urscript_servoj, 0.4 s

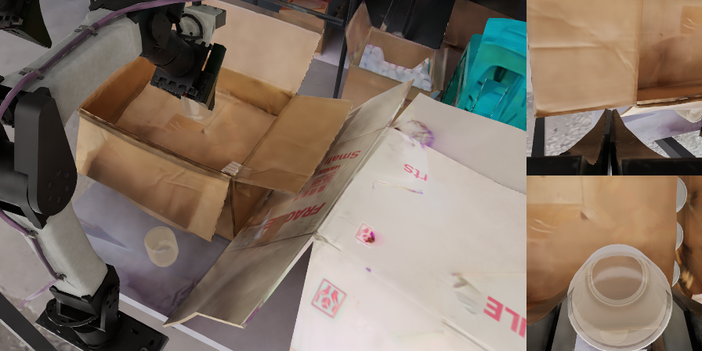R joints 8 91 84 -49 9 7, 383 -197 290, 57 -7 -82, -4 -100 6, 57. L joints -12 87 87 -53 8 -19, 355 117 326, 55 -26 -79, -2 -95 31, 0. Camera -136 -588 870, 56 27 -78, 45 -89 1
servoj([0.1421, 1.5897, 1.4676, -0.8482, 0.1583, 0.1226]) # right
rq_move(87) # right
servoj([-0.2118, 1.5206, 1.5164, -0.9208, 0.1470, -0.3359]) # left
rq_move(255) # left

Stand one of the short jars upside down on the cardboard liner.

servoj([0.0558, 1.7676, 1.6825, -0.8079, 0.0390, 0.0364]) # right
rq_move(121) # right
